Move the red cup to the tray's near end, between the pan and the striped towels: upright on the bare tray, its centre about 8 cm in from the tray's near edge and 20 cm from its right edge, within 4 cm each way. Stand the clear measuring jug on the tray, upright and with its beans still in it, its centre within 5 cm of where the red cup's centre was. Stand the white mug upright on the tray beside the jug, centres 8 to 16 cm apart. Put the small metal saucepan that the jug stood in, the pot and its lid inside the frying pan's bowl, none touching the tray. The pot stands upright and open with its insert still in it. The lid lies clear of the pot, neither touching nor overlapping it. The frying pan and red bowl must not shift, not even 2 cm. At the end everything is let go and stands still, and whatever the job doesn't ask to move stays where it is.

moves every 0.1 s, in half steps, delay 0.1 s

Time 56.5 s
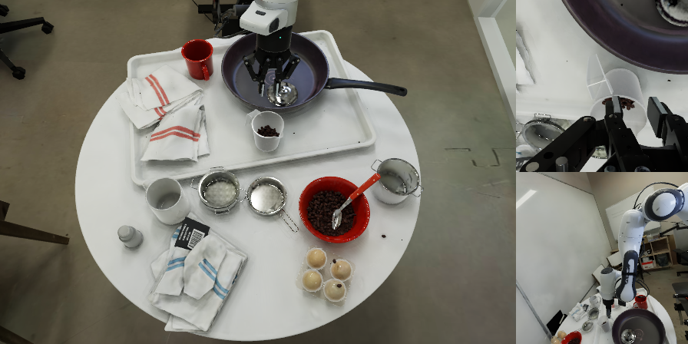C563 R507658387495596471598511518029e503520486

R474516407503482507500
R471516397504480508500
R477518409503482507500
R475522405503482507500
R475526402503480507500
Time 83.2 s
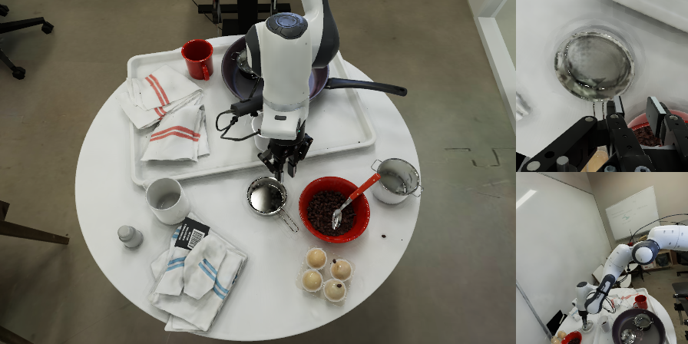C563 R517673337505595468586512550026e496566464

R502498504
R502498504
R502498504
R502498504
R502498504
R502498504
R499498504
R499498504
R499498504
R499498504
R499498504
R499524502
R497544500
R497558498
R496564492
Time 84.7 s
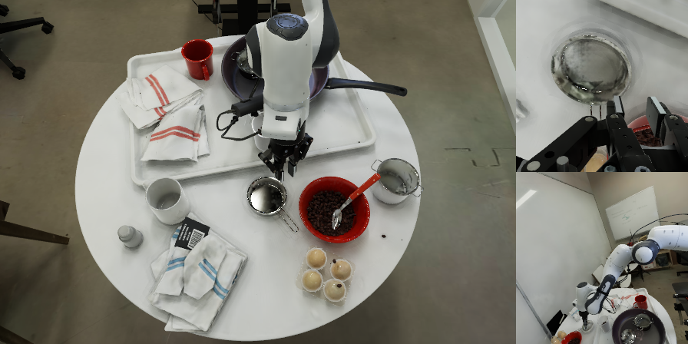C563 R517675339505595469586512550026e496566464

R496552485
R496544478494502498500
R496536475493502500500
R496532472493500500500
R496532472493500500500
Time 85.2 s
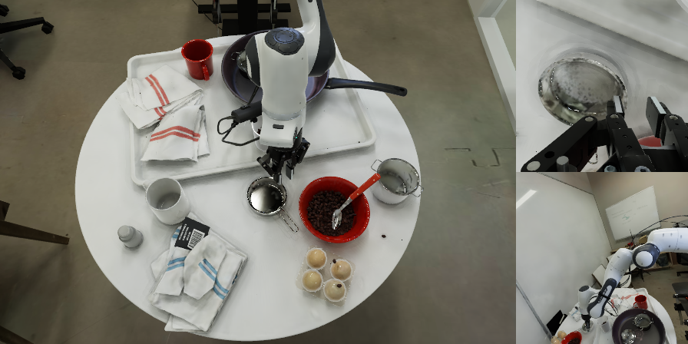C563 R517682340505596472586510550026e496571464

R497532473493500500500
R499532474493500500500
R499532474493500500500
R500526476493500500500
R500520476493500500500
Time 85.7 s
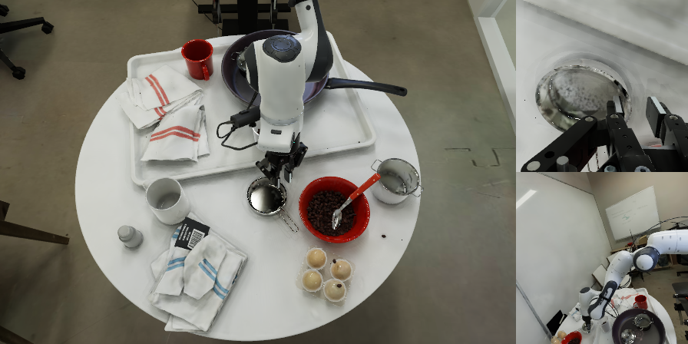C563 R516686340505596471586510550026e496574463

R502514477493500500500
R501512478493500500500
R501510478493500500500
R500512480494500501500
R500510480494500501500
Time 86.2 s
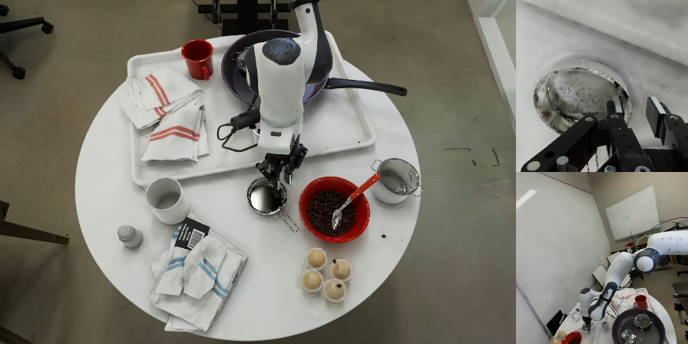C563 R516687339505596471586510550026e496577463

R500502480494500501500
R499496482494500501500
R498490486
R496490492
R497494498
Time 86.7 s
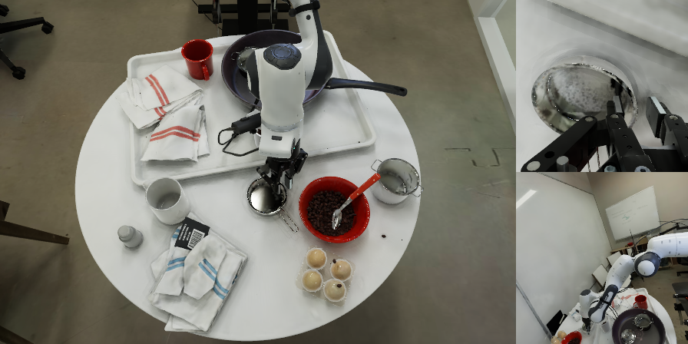C563 R516689337505595468586512550026e497581464

hold
R499500504
R501502506
R501502506
R501500506
R501500506
R501500506
R501500506
R499500504
hold
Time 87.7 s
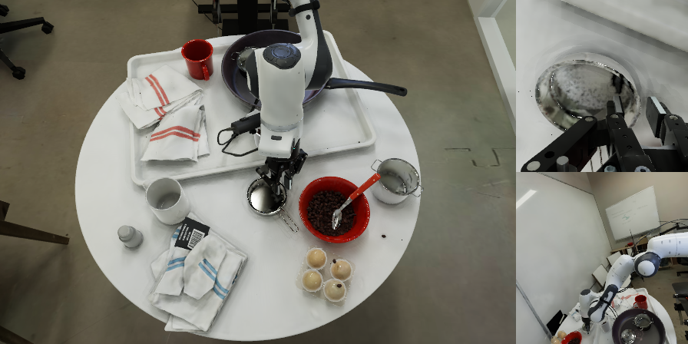C563 R516688336505595468586512549026e497581464

hold
R499496502
R499496502
R499496502500500500473
R499496502500500500473
R499496502500500500476
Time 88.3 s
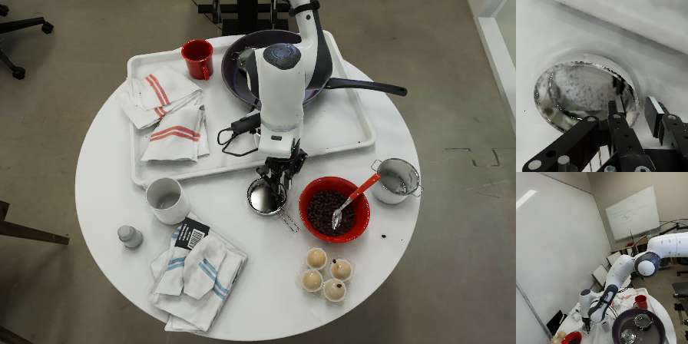C563 R516689337505595468586512550019e497581464

R499498502500500500485
R499498502500500500494
R498500499500500500494
R498500499498500499494
hold
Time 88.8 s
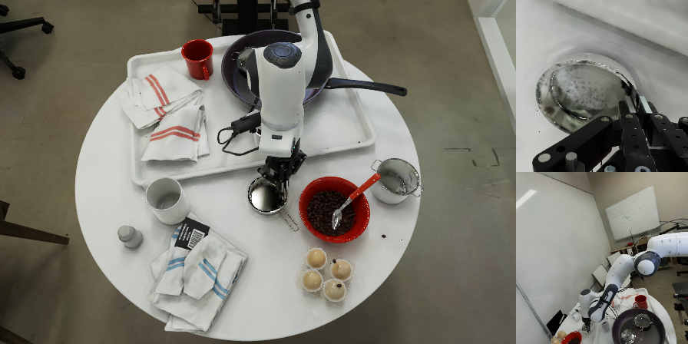C563 R516688337505595469586512550006e497580464

hold
hold
hold
R496496499
R490492500
R490486500
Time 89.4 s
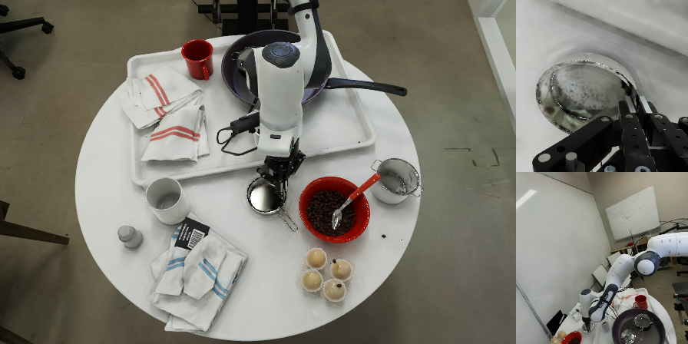C563 R516688337505595468586512549005e497579464

R493484500
R499466502
R503452502
R505428504
R504410505
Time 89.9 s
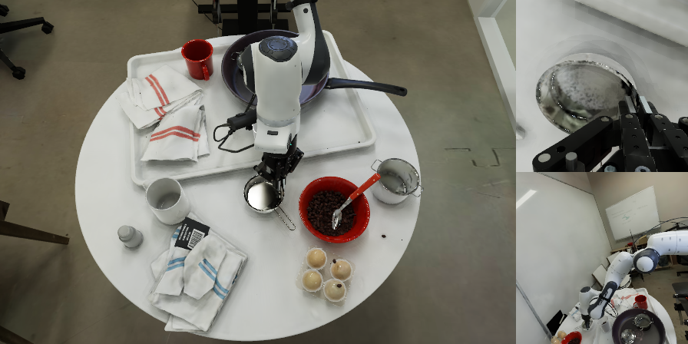C563 R514683336505594467586513549005e496575463

R503428507
R503456512
R504484515506500499494
R504502515506502499495
R503508512506502499495
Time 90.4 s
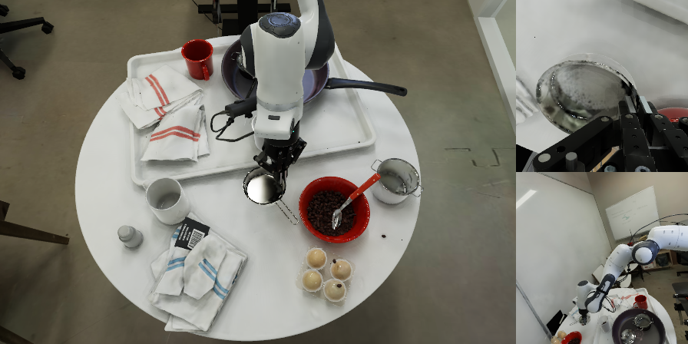C563 R514672336505594466586514550005e495566464

R504506508
R504502505
hold
hold
R500496497
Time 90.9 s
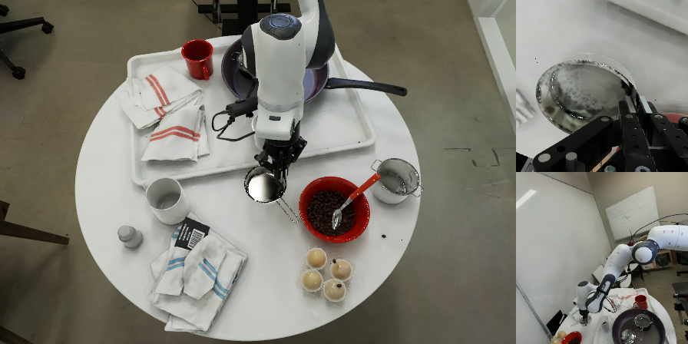C563 R515674337505595468586512550005e495566464

R500498497
hold
hold
hold
hold
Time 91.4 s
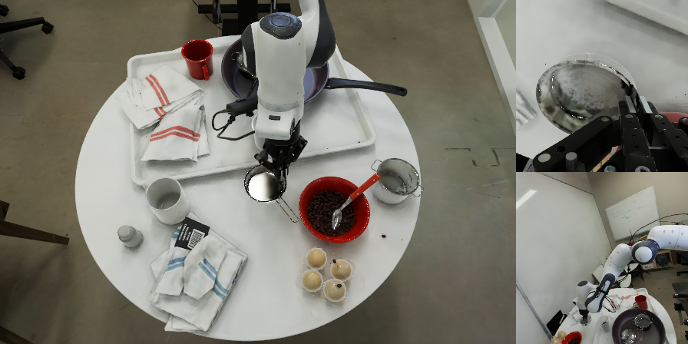C563 R515673337505595468586512549005e495565464

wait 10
R504466515500512500495
R508428530500524500495
R512418558500530500495
R512416585500532503495
R508426607502532504495
R497448599502526504495
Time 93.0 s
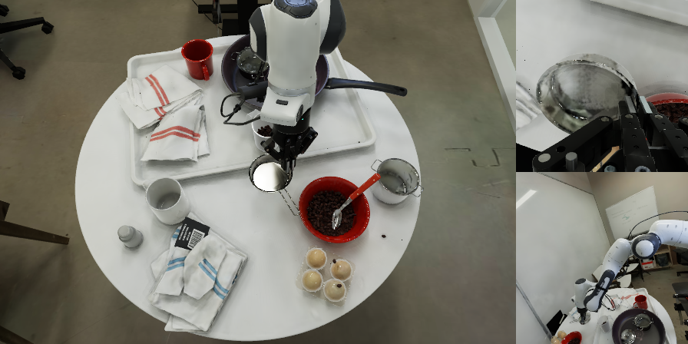C563 R519664340502595468592511537005e498556466

R493462609500526503495
R491470615500528503495
R494474624499530502495
R495476605499524502495
R499476610499524502495
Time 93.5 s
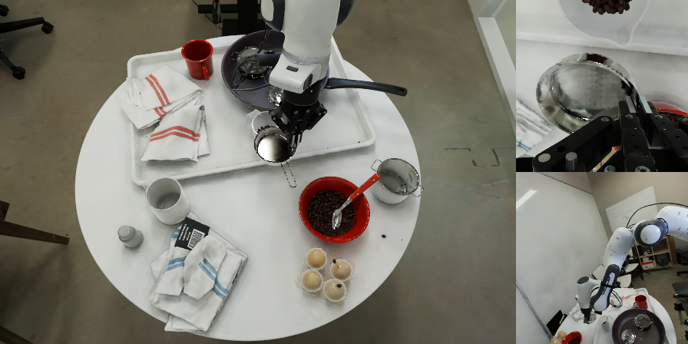C563 R521660353496595469597511522005e504541472

R496476614499526502495
R498478622499530502495
R496480604499524502495
R498480608497524500495
R497482609497526500495
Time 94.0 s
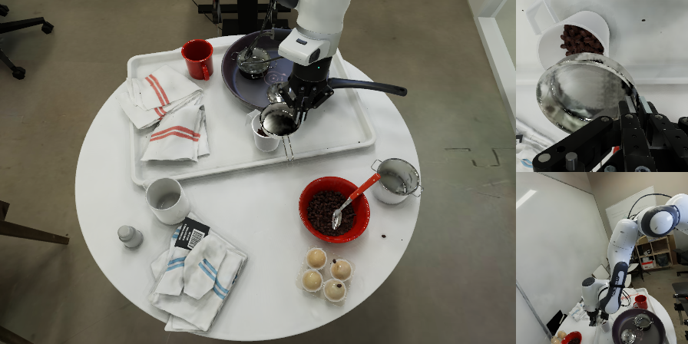C563 R525659369490595471599512506005e513531480

R496486618497530500495
R496486601498524499495
R498488605497524498495
R498488608497526498495
R497490616497530498495
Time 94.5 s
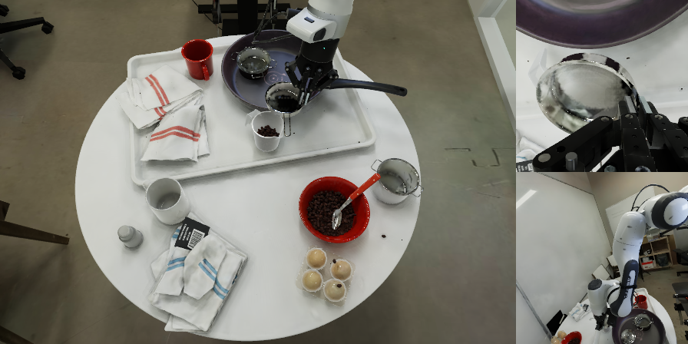C563 R528660382485595472599513492005e519525486

R497490599497522498495
R500492602498524496495
R498496605498526496495
R499500613498530496495
R497498596498522496495
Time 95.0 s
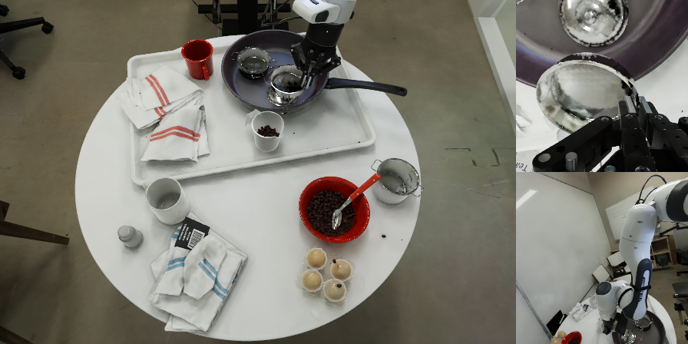C563 R531661398480595475596514474005e527520495

R500502599498524496495
R500506602498526496495
R500512609498530496495
R499508593498524496495
R500518592499524494495
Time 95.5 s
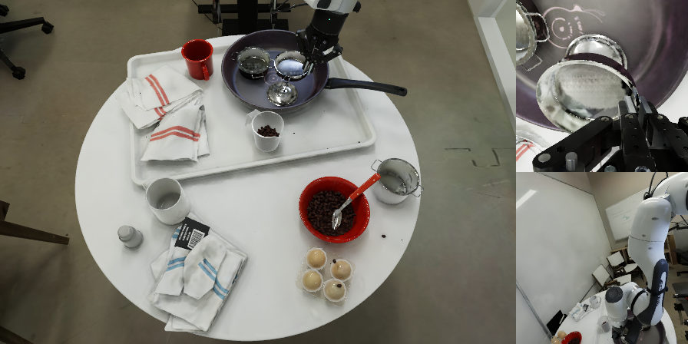C563 R534664413475594478590514460005e533519501

R499528590499526494495e511490525
R498538595499530494495
R494532577499524494495
R493544561498520496495
R490552545498518496495
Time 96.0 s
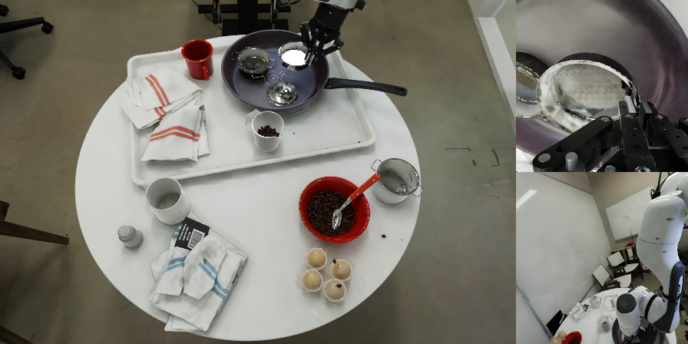C563 R536670426472594481584514447005e538519505

R487556535498516496495
R488556531501514496495
R491548526501512496495
R493532517499510494495
R493526510499508494495
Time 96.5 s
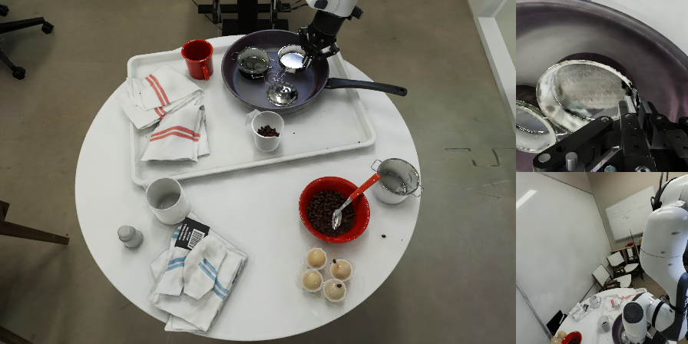C563 R536678431471594483580514442005e542524504

R491522506499506494495
R491522506499506494495
R491522506499504494495
R491524509499504494495
R491524509499504494495
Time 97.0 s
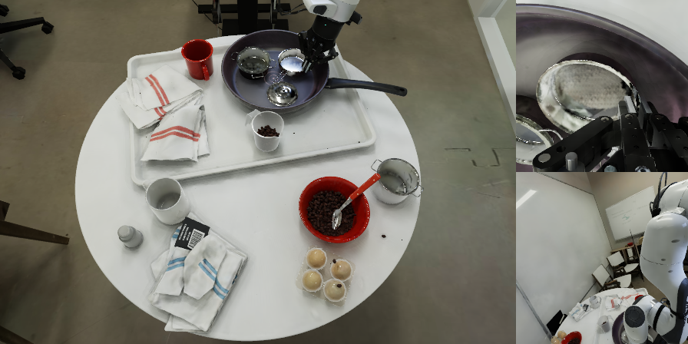C563 R536683431471594483579514441005e544527503

R491520509501504496495
R491512506501504496495
R491506506499506494495
R491502506499506494495
R491502509499504494495
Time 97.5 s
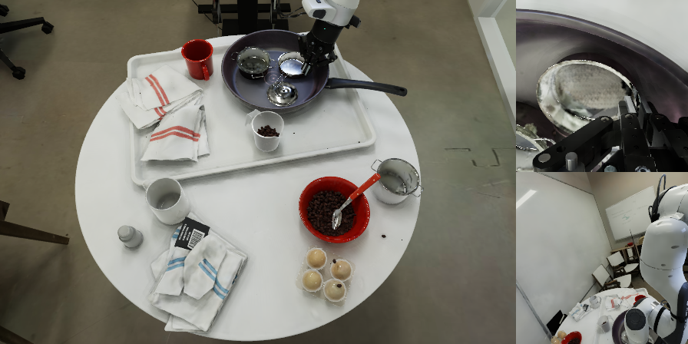C563 R536685431471594483579514441005e545529501

R491502509499504494495
R491502509
R490500510
R495500511
R495500511
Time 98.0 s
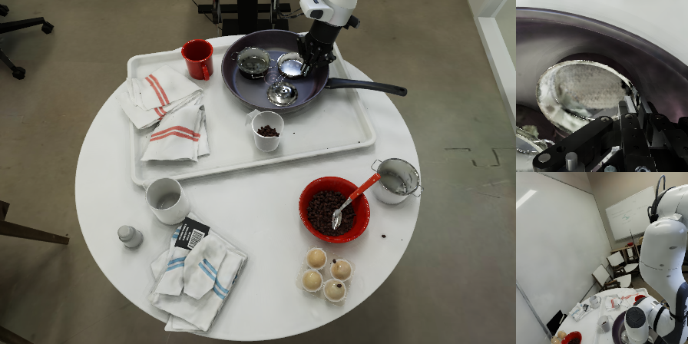C563 R536685431472594483578512439005e545529501

R497500510
R497498510
R497498510
R499498509
R501498506
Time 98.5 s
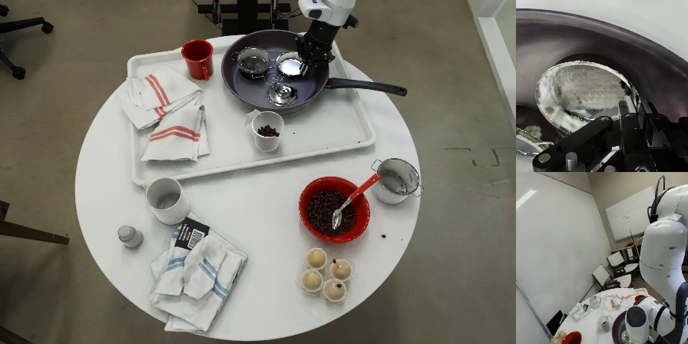C563 R535686431472595483578512439005e545529501

R501498506
R502498504
R502498504502500501517
R502498501502500501517
R502498501502500501516
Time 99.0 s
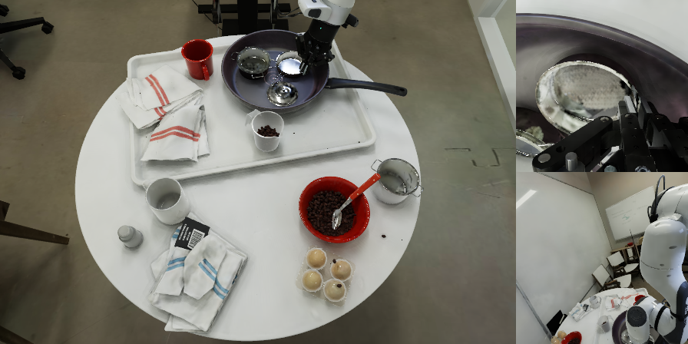C563 R535686432473595483578512439010e545529501

R501496496500500500507
R499494494
R497494493
R499494494
R498496496
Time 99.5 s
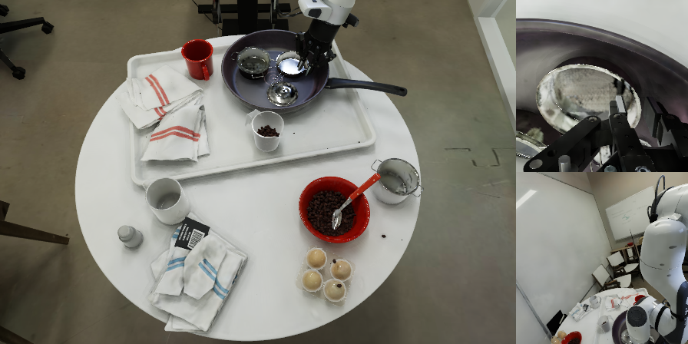C563 R535686432473595484578512438022e544529501

hold
hold
hold
R498460489
R498420479499498502500
R483410458496494502500
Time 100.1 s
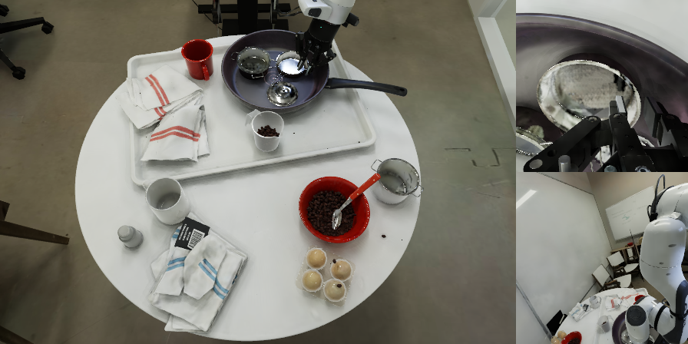C563 R535684432473595484578512439022e543527501

R471414444494488501500
R459432441494486501500
R460458453496486502500
R456472451496486502500
R456478441493486503500
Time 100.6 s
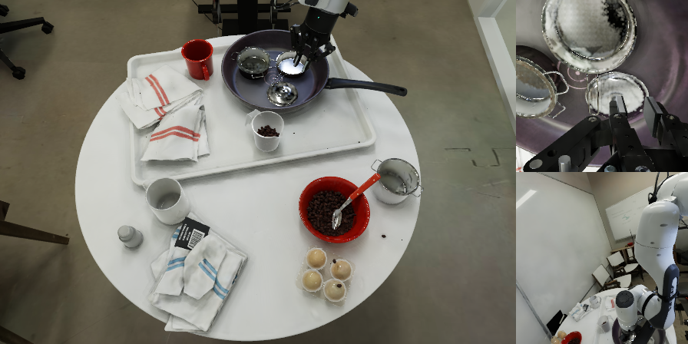C563 R529670421473594480581511442022e536520503

R454478427492484501500
R465482433490484500500
R462482426490484500500
R462484423490482500500
R458484415488482499500
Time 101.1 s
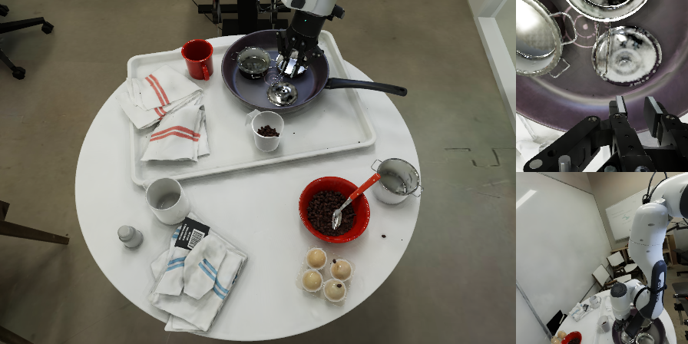C563 R520666411474593476585510448022e531519499

R467490426490484500500
R465494425490484500500
R468496422490482500500
R465498415488480499500
R471504424490482500500
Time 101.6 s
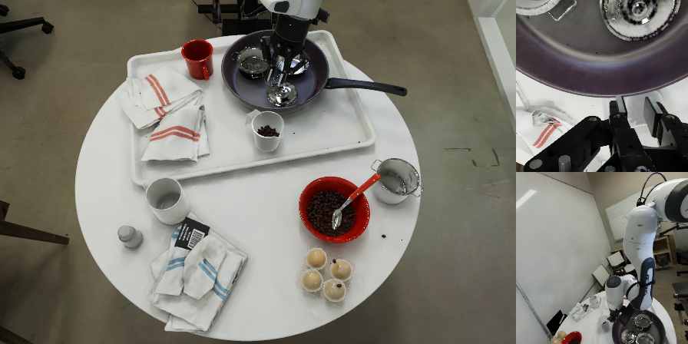C563 R511661399476592470588508454022e525520494

R468506422490482500500
R467508419490482500500
R466508411490480500500
R472510423490484500500
R470510419490482500500
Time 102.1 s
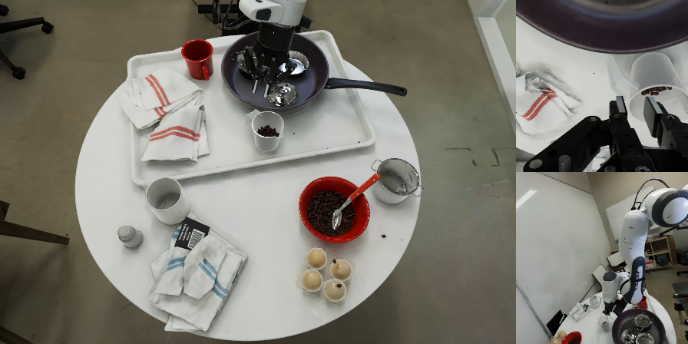C563 R501658386478591464592506460022e518522489

R470510416490482500500
R467510409490480500500
R473512421490482500500
R472514420490482500500
R471516417490482500500
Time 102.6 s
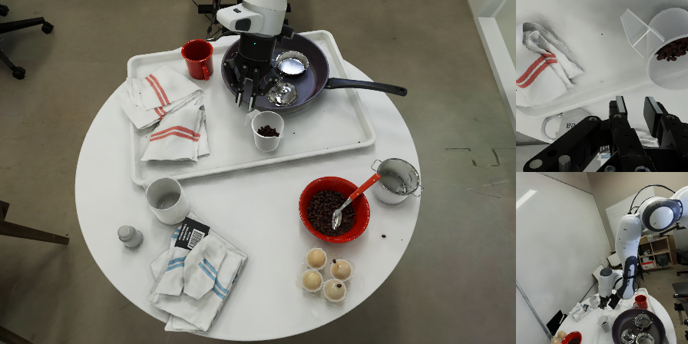C563 R492655374481589459594505467022e509525483

R469516410490480500500
R476518421490484500500
R471518417490484500500
R472518416488482499500
R471518407488480499500
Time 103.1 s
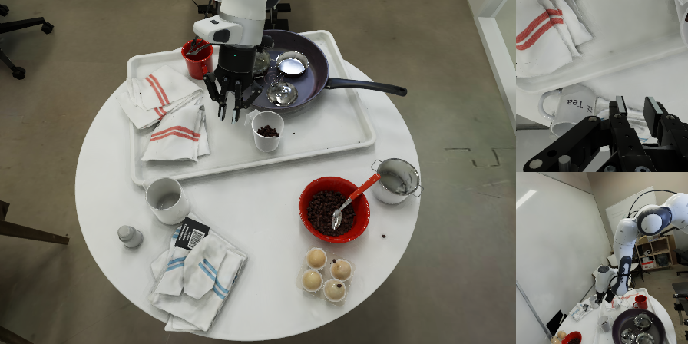C563 R483653362483587454596505474022e499529479

R474520420491482499500
R471522417491484499500
R471524414491484499500
R468524408490482500500
R474526420493486500500
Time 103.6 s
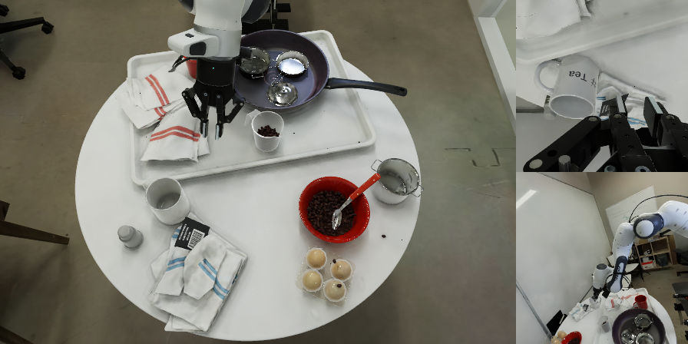C563 R474651350488585448598504483022e487535475

R471530417493486500500
R469532413493484500500
R467530409491484499500
R471532417491486499500
R474538424491488499500
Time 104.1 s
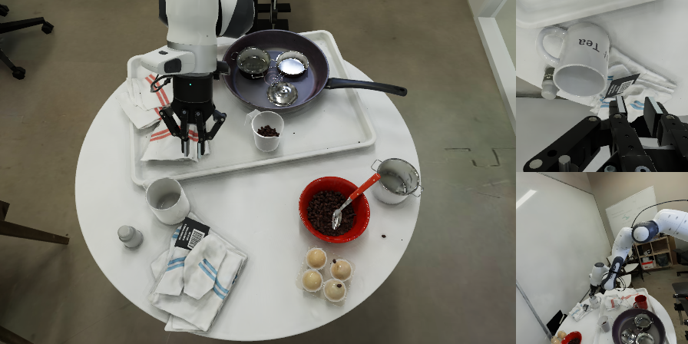C563 R466650337492583445600504491022e477545472

R482546433493490500500
R492548440493490500500
R496546448493492500500
R500544453494492498500
R499542460494494498500
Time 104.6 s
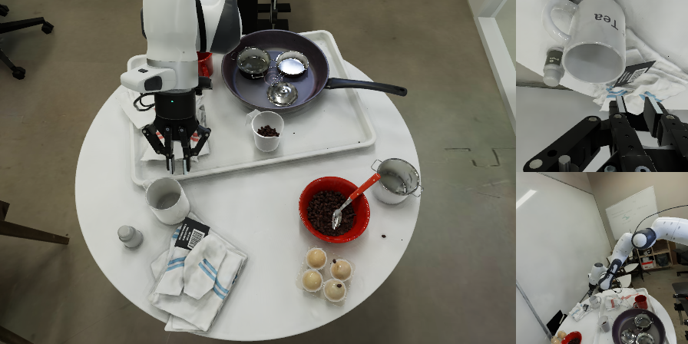C563 R460651329494581442600504496022e470555470

R500538466496496499500
R501538468
R504538471497496498500
R506538472497496498500
R508536476
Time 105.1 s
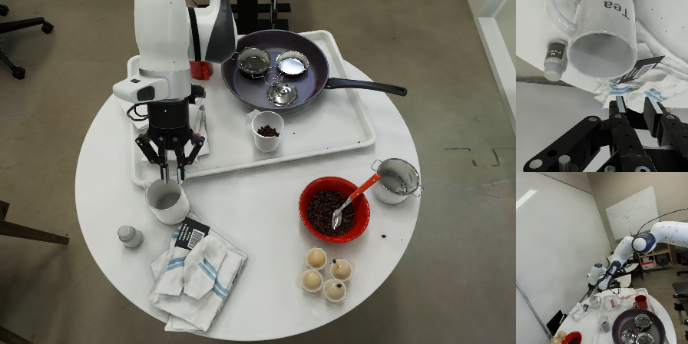C563 R457653325496580441600504499022e469562469

R509536481
R512534487
R517532490
R517532493
R517532493
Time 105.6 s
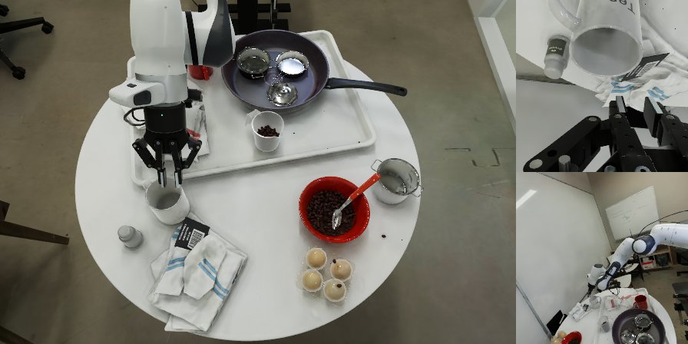C563 R456654323497580440600504500022e468566468

R515528493
R510520493
R506508495
R502498494
R500494497
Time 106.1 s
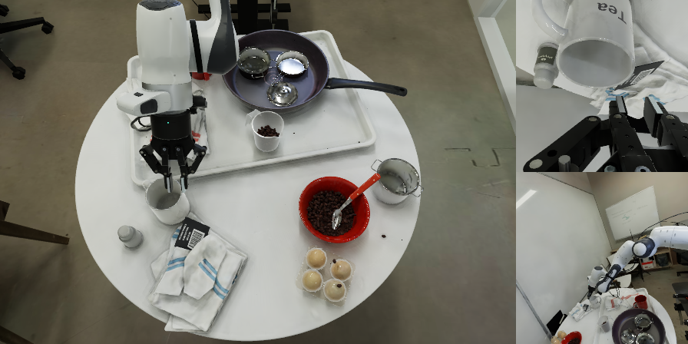C563 R458658322498580440600503500022e469570468

R497494500
R499496502
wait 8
R499500504
R499500504
R499500504
R499500504
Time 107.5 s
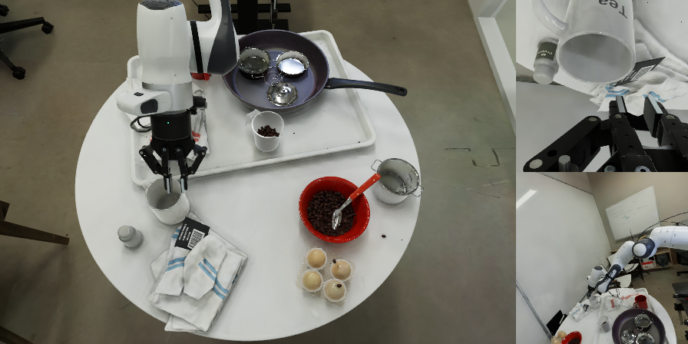C563 R458658321498579439600503500022e469570468

R498498503
R498498503
hold
hold
hold
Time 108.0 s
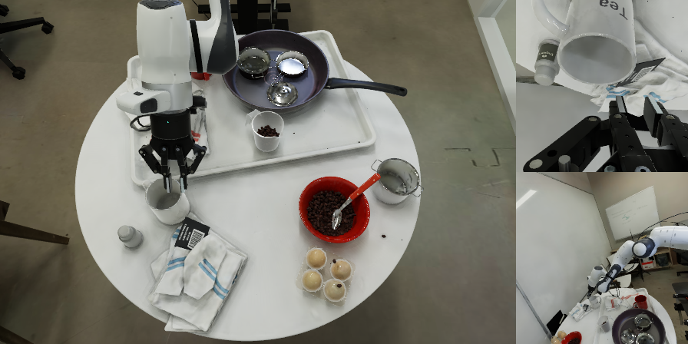C563 R458658322497580439600503500022e469570468

hold
hold
hold
R500526500500500500512
R498544499500500500512
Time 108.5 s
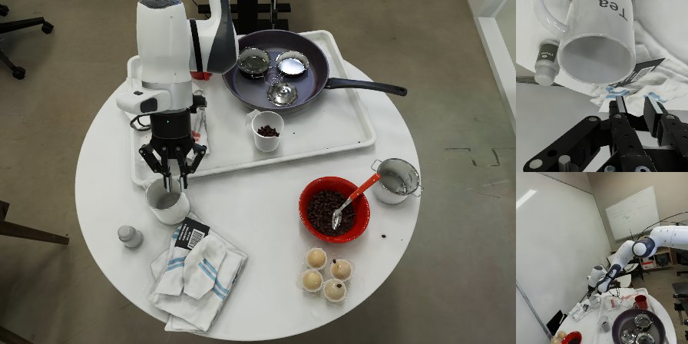C563 R458658322497580440600503500023e469570468

R498558499500500500510
R499562494
R499550487
R497540483494500501500
R498532479493498503500
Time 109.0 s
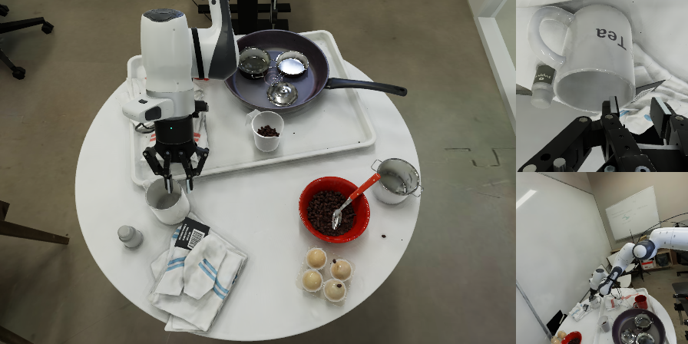C563 R458665325498581442600502500034e469573468

R498528479493498503500
R498528479493498503500
R498528479493498503500
R497528480495498504500
R497526480495498504500
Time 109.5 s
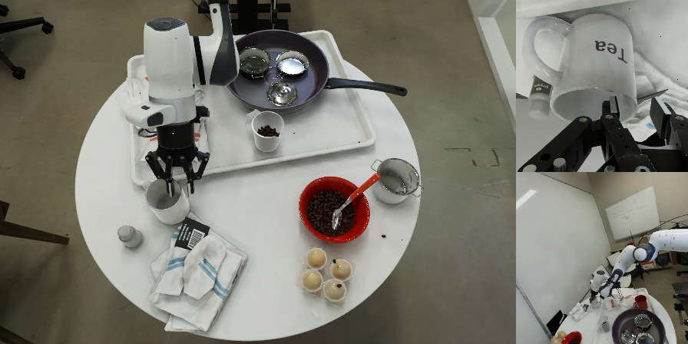C563 R458670324498581441600502499034e469577467

R497520480495496504500
R497514480495496504500
R499510482495496504500
R497508483
R499508484
